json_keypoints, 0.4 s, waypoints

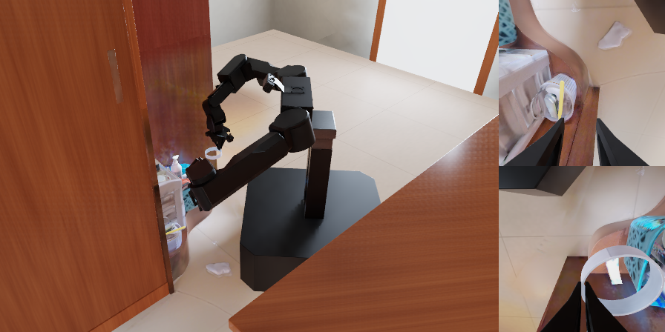R 443 -246 243, -5 -2 -100, 70 71 -5, 4. L 469 175 229, 20 -6 -98, -71 68 -18, 33. Base. Camera 169 1504 1344, 6 -82 -56, -100 -7 0
{"right": {"points": [449.6, -243.7, 362.5, 434.7, -254.8, 243.4, 451.4, -237.9, 242.1]}, "left": {"points": [445.6, 181.8, 346.2, 450.4, 192.6, 223.9, 487.7, 156.6, 233.6]}, "base": [0.0, 0.0, 0.000]}

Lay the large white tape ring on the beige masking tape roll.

{"right": {"points": [481.5, -158.3, 423.8, 470.5, -166.2, 304.1, 484.1, -151.5, 303.6]}, "left": {"points": [445.7, 181.8, 346.2, 450.0, 193.1, 223.8, 488.3, 156.2, 233.7]}}
